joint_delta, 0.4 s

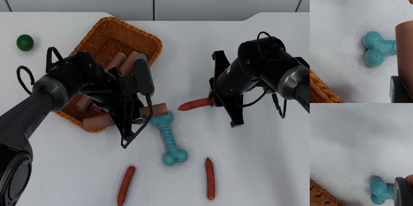R joints 22 120 -92 8 54 95, 418 -98 115, 14 20 -97, -96 -20 -18, 11. L joints -21 117 -82 -37 47 82, 387 68 115, 9 -47 -88, -98 -21 1, 26. Camera -7 38 931, 46 0 -89, -1 -100 0

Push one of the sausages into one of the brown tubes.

R501496504501495501496 L499497499499505503496
